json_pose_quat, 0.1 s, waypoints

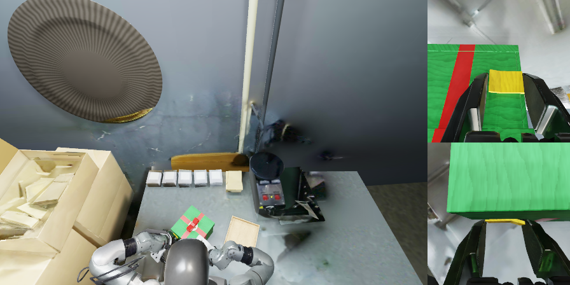R 177 -1 84, 37 51 -77, 76 -64 -7, 35. L 237 111 89, 37 -28 -88, 64 77 2, 35. Camera -50 -46 1071, 66 -4 -75, -4 -100 1
{"right": {"position": [0.177, -0.001, 0.084], "rotation": [0.170, -0.859, -0.386, -0.289], "gripper": 0.035}, "left": {"position": [0.237, 0.111, 0.089], "rotation": [0.232, 0.334, 0.911, -0.071], "gripper": 0.035}}

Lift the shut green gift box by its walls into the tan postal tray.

{"right": {"position": [0.178, -0.001, 0.087], "rotation": [0.173, -0.859, -0.385, -0.291], "gripper": 0.000}, "left": {"position": [0.238, 0.109, 0.092], "rotation": [0.237, 0.334, 0.909, -0.077], "gripper": 0.000}}
